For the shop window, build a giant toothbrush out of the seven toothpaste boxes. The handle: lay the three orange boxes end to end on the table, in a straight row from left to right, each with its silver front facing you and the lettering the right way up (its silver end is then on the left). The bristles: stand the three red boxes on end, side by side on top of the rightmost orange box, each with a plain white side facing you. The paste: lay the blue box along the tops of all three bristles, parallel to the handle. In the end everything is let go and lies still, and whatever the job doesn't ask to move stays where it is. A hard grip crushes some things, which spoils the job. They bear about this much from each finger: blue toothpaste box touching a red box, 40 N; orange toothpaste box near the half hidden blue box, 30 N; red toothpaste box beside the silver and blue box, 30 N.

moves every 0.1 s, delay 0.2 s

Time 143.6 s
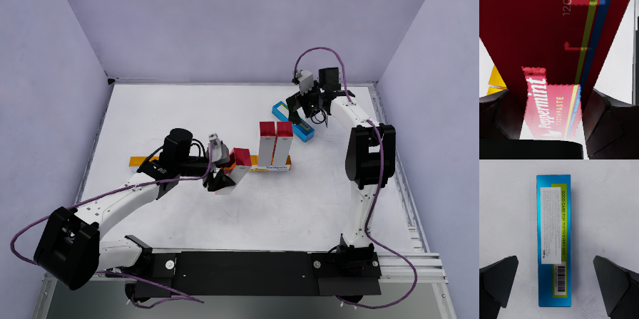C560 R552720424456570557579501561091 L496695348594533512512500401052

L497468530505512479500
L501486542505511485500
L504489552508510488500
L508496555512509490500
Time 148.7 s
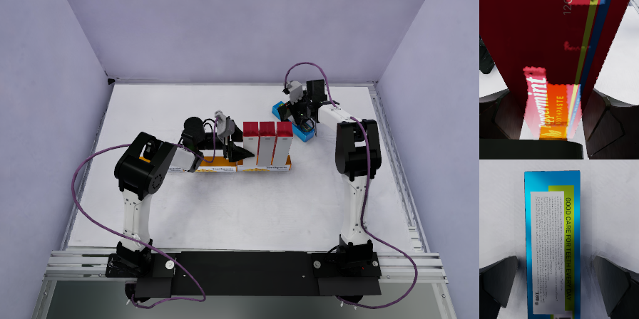C560 R547737430456570556579501561091 L512707378600500499499502400052

hold
R500499500500499500494 L500500500500500500540
R500499500500499500494 L500500500500500500540
R500499500500499500488 L500501500499500500530
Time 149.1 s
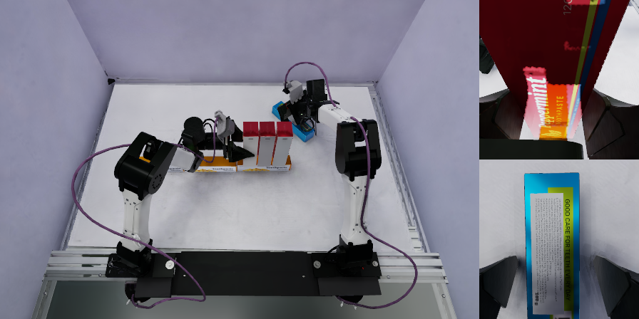C560 R547737430456570557579500561091 L512707378600500499499502400056

R500500499499499500488 L499503499
R500500499499499500488 L499504498
R500501499499499500488 L499504498
R500503497499499500488 L499504498
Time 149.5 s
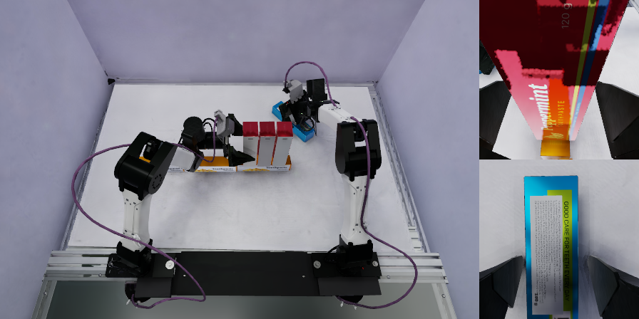C560 R547736430456569557579500561076 L512706378600499499499504400091

R500504496498499500488 L499504499
R501504497498500500488 L499504498
R500504497498499500488 L499504498
R500503498499499500488 L500504498
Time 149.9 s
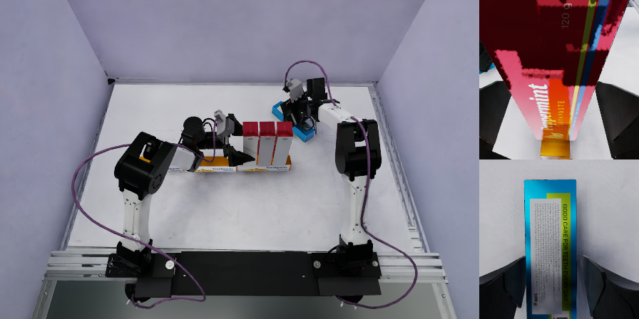C560 R547736431456569557579500561060 L512706378600499499499504400091

R499502499500499500488 L499504498
R499502500500500500488 L500504498
R500501500500500500488 L499504499
R500501500500500500488 L499503499
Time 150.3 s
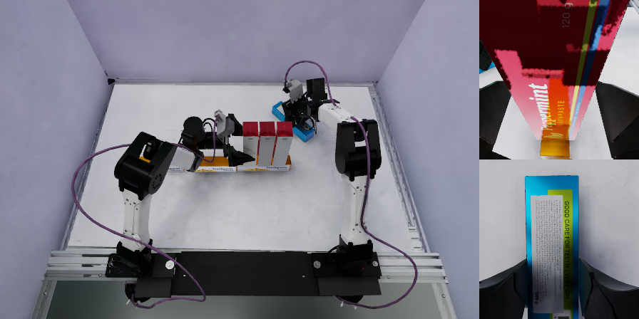C560 R547736430456570556579501561046 L512706378600499499499503400091

R500501500500500500488 L499503499
R500501500500500500494 L500503499
R500501500500500500494 L500502499
R500501500500500500494 L492502499
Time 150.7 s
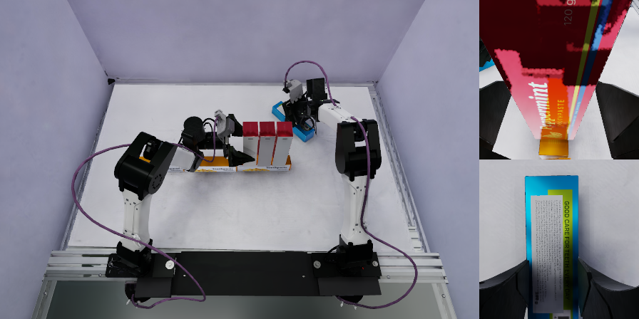C560 R547736430456570556579501561044 L512706378600500499499502400091

R500501500500500500504 L483501500
R500494500 L464498500501500500500
R500487500 L446492502504500499500
R498468500500499500500 L443464504511496497500
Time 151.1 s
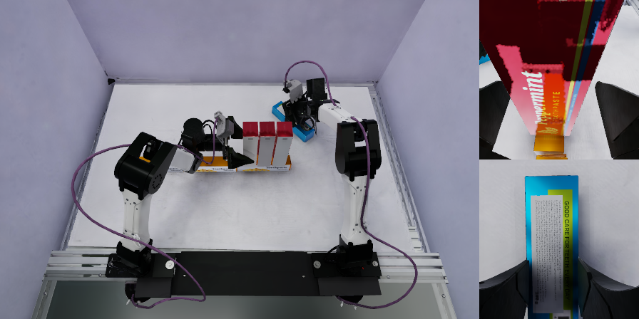C560 R547736430456570556579501561044 L510709377600501499499499400091

R496449500501498500500 L450434503519494495500
R487429500505491499500 L465407498527493494500
R478414499509484499500 L472396495531491493500
R470405492512477498500 L472401493530489494500
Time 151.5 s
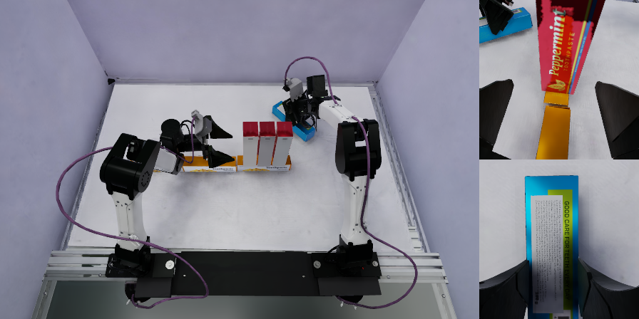C560 R547733429456572553579502562044 L493705379600501508508499400091

R463399484513473498500 L472411494528487494500
R462399474514471499500 L472413500527486494500
R463399467515470499500 L472412504527485494500
R467400459515471500500 L474411509527486494500
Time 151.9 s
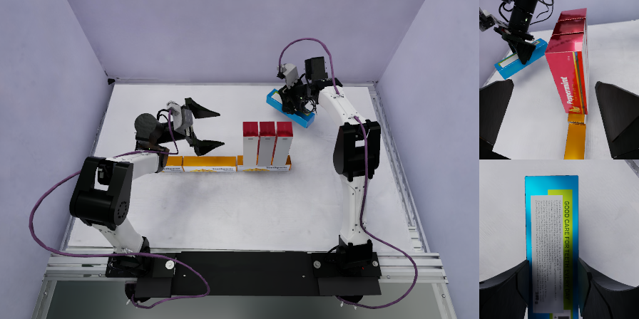C560 R539715430448570549566496575044 L486675377599491514516527405091

R469401455515471500500 L476404513529487495500
R469403447515472501500 L478401514530489495500
R470406440514472501500 L478402512529490496500
R471413429512474502500 L479410508526491496500
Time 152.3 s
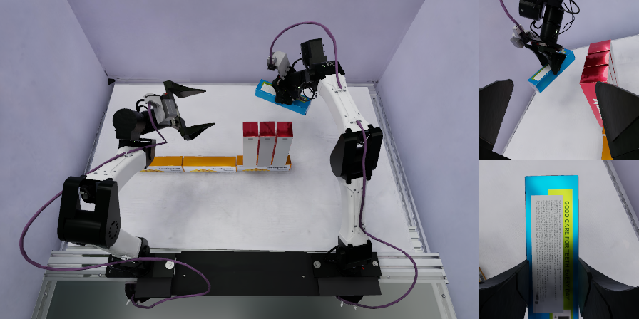C560 R529691422435565540541485590044 L479648379596481521528551418091

R473416422511475502500 L481418504524492497500
R476424414508478503500 L484433501519493497500
R478427410507481503500 L486445500516493497500
R483444411500484501500 L488460501511494497500
